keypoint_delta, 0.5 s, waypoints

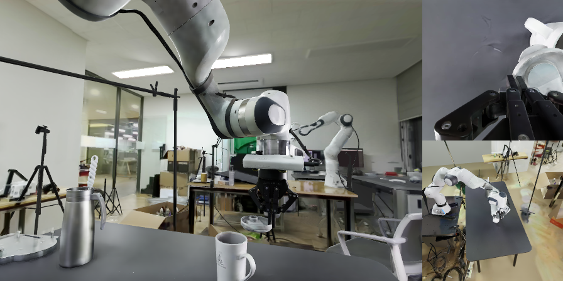R 164 172 562, -3 100 1, -92 -3 40, 6. Camera 344, 0 -8 100, 100 -1 0

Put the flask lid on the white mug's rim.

R433504494499500501510501497
